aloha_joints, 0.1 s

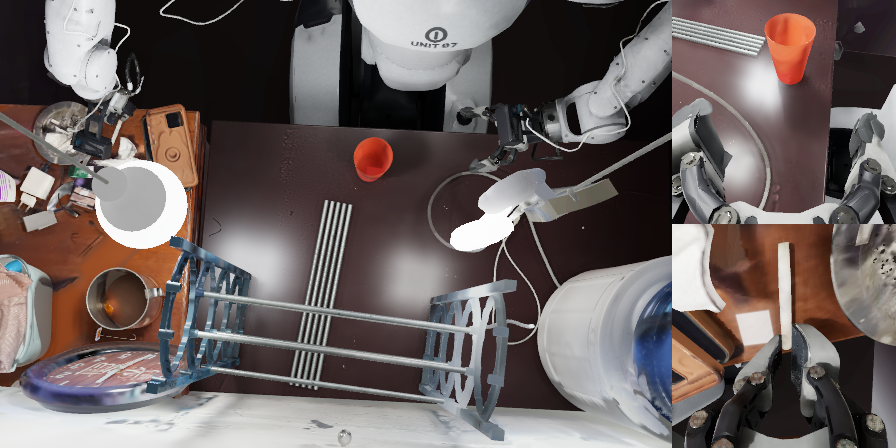R joints -72 33 26 -104 28 -5 32, 176 -601 12, 9 -3 -100, -28 -96 1, 7. L joints 117 -26 -87 -132 56 -39 -2, 220 101 98, 17 -92 -36, -98 -18 0, 102. Camera 584 -132 1333, -15 -1 -99, -5 100 0
[2.049, -0.459, -1.523, -2.304, 0.985, -0.689, -0.034, 0.85, -1.261, 0.584, 0.446, -1.812, 0.482, -0.082, 0.559, 0.06]

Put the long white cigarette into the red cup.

[2.049, -0.459, -1.523, -2.304, 0.985, -0.689, -0.034, 0.86, -1.244, 0.638, 0.451, -1.833, 0.504, -0.105, 0.587, 0.04]
